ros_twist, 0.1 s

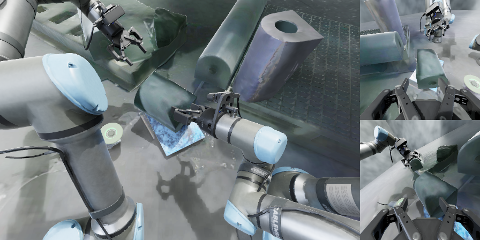R 390 -21 269, 66 62 -43, 44 -78 -45, 88. L 623 150 282, -42 -66 -63, -81 58 -6, 83. Camera 72 2 745, 49 -3 -87, -2 -100 2

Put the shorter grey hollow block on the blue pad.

finished: true
